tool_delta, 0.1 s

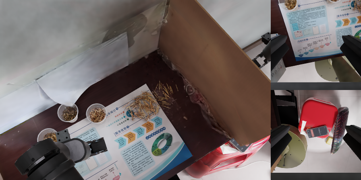R 392 843 388, -1 100 -1, 86 1 51, 78. L -144 745 99, -3 99 14, 94 -1 33, 78. Camera 972, 0 94 34, 100 0 0

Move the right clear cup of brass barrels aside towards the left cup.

R500500500500500500500 L490543547501491498500
